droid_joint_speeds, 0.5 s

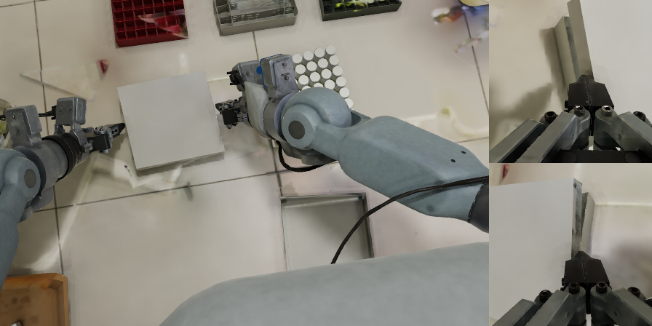R joints -40 67 -34 74 76 -23 20, 448 34 64, 38 44 -81, 24 -89 -38, 0. L joints 59 -50 2 -75 -60 31 11, 436 209 65, 42 -48 -77, -17 -88 45, 0. Camera 103 37 1208, 20 -3 -98, -14 -99 0

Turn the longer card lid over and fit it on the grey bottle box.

[0.04, 0.03, -0.09, -0.11, 0.02, 0.08, -0.06, 1.00, -0.09, 0.01, 0.17, 0.11, -0.07, -0.11, 0.02, 1.00]
